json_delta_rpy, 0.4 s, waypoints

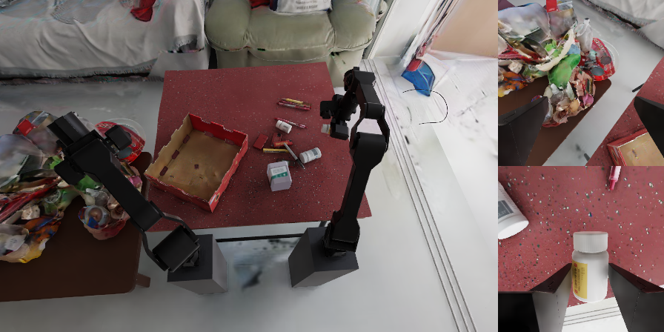R 428 -309 67, 4 13 -99, 97 -25 1, 32. L 254 459 248, 53 46 -71, 67 -74 2, 86. Camera -174 43 879, 49 -2 -87, -6 -100 -1

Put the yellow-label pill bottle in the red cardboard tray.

{"right": {"position": {"x": -0.7, "y": 0.2, "z": 8.3}, "grip": 0.00}}
